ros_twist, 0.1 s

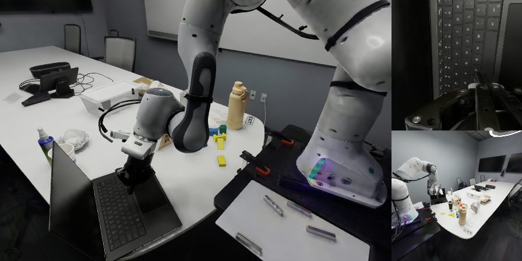R 448 397 83, 12 38 -92, -28 -88 -40, 0. Camera 3 593 605, 54 -64 -54, -76 -66 1

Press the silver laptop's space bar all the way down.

twist: {linear: {x: 0.004, y: 0.006, z: -0.059}, angular: {x: -0.02, y: 0.00, z: 0.00}}
gripper: {position: 0.000}
